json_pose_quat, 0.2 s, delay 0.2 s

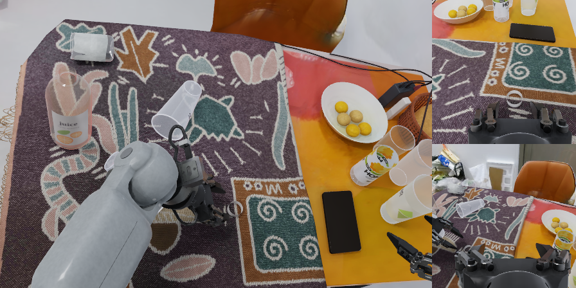R 291 -330 275, 78 22 -59, 27 -96 1, 89. L 419 -90 48, 7 -70 -71, -99 -10 1, 57. Camera 146 192 865, 43 -29 -85, -13 -96 26
{"right": {"position": [0.291, -0.330, 0.275], "rotation": [0.060, -0.882, -0.124, -0.450], "gripper": 0.089}, "left": {"position": [0.419, -0.090, 0.048], "rotation": [0.258, 0.687, -0.618, 0.283], "gripper": 0.057}}

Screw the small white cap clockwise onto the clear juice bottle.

{"left": {"position": [0.424, -0.118, 0.013], "rotation": [0.258, 0.686, -0.619, 0.283], "gripper": 0.056}}
